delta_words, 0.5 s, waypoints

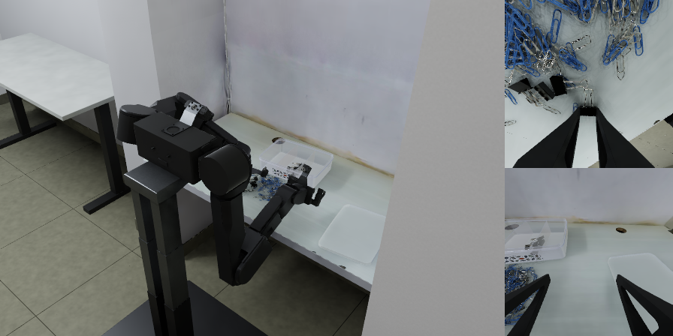R 228 1094 1461, 61 36 71, 76 -1 -65, 99. L -40 1199 1606, 0 100 0, -19 0 -98, 24. Camera 1214, 0 56 83, 100 0 0

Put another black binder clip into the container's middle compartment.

R close 1 L right 39 up 51 away 27 tipaway 5 cw 6 tipright 2 close 24
